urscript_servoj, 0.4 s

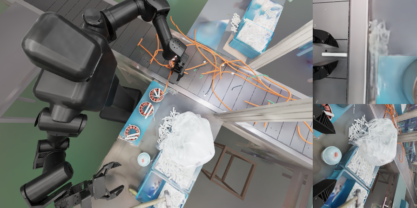R joints 35 -25 -78 -151 -28 70 70, 267 -440 231, 77 31 -56, 38 -92 0, 94. L joints 97 125 81 -109 -2 37 -71, 446 237 9, 1 0 -100, -95 30 -1, 29. Camera 371 -159 825, -4 18 -98, 98 21 0
servoj([0.6111, -0.4358, -1.3640, -2.6412, -0.4824, 1.2151, 1.2283]) # right
rq_move(0) # right
servoj([1.7016, 2.1834, 1.4180, -1.9054, -0.0420, 0.6526, -1.2386]) # left
rq_move(177) # left

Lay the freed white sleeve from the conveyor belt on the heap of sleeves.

servoj([1.7089, 2.1851, 1.4144, -1.9004, -0.0454, 0.6415, -1.2308]) # left
rq_move(255) # left
